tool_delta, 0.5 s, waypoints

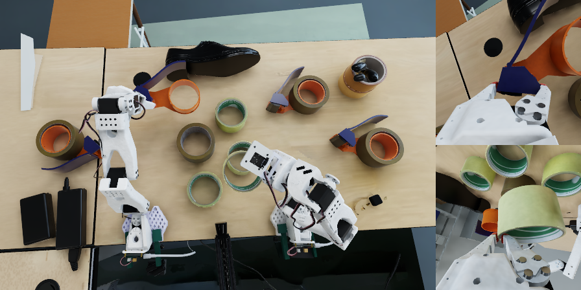R 76 502 106, -60 60 53, -51 23 -83, 3. L -184 551 267, -3 86 51, 91 23 -34, 52. Camera 696, 2 96 26, 100 -2 0

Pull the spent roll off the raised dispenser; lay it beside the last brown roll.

R524452533522515534497 L468443526508488464461
